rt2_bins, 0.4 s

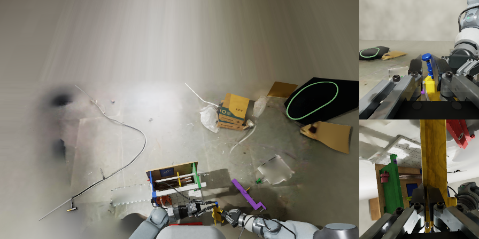R 276 -170 156, 36 79 -49, -86 49 14, 5. L 301 -146 247, 22 -97 11, -98 -22 0, 13. Camera 41 14 1564, 50 2 -87, 1 -100 -2

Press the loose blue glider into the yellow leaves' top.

0 128 129 129 129 128 128 255 126 127 120 129 128 127 255
